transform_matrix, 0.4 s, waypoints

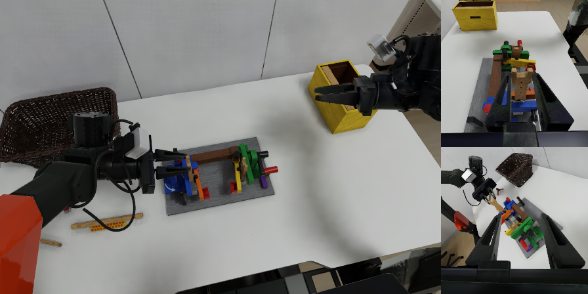R 348 -227 270, 40 89 -22, 72 -46 -52, 49. L 308 62 172, -3 -96 -28, -100 3 1, 25. Camera 43 44 671, 49 -11 -86, -22 -98 0
right matrix: 0.561 0.723 0.403 0.348 -0.045 -0.459 0.887 -0.227 0.827 -0.516 -0.225 0.270; gripper: 0.049
left matrix: -0.003 -0.999 -0.035 0.308 -0.277 0.034 -0.960 0.062 0.961 0.007 -0.277 0.172; gripper: 0.025

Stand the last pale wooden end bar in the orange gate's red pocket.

right matrix: 0.559 0.724 0.403 0.348 -0.044 -0.460 0.887 -0.227 0.828 -0.514 -0.225 0.270; gripper: 0.050
left matrix: -0.006 -0.999 -0.034 0.308 -0.277 0.035 -0.960 0.062 0.961 0.003 -0.277 0.159; gripper: 0.014
